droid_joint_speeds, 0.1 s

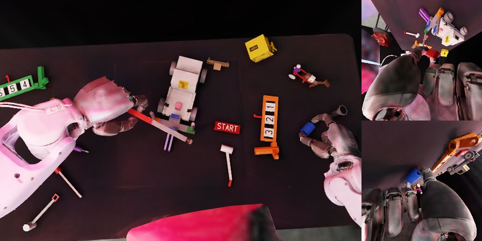R joints 161 -112 -105 104 -90 -28 -24, 361 -379 16, 41 31 -86, -62 79 0, 47, tips -56 -60 201, -52 -117 202, -28 -75 101, -8 -76 93, 11 -84 84. L joints 84 -65 3 109 -103 8 14, 413 103 233, -1 -37 -93, 81 -54 21, 10, tips -44 86 191, -43 104 190, -28 79 97, -7 80 91, 12 87 82. Camera 240 24 946, 20 -2 -98, -11 -99 0

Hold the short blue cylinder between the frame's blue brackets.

[0.03, -0.02, -0.02, -0.01, -0.02, 0.01, -0.01, 0.57, 0.012, -0.026, -0.004, 0.007, 0.017, -0.003, 0.000, 0.000, 0.000, 0.000, 0.000, 0.000, 0.000, 0.000, 0.000, 0.00, 0.00, 0.00, 0.00, 0.00, 0.00, 0.00, 1.00, 0.000, 0.000, 0.000, 0.000, 0.000, 0.000, 0.000, 0.000, 0.000, 0.000, 0.000, 0.000, 0.000, 0.000, 0.000]
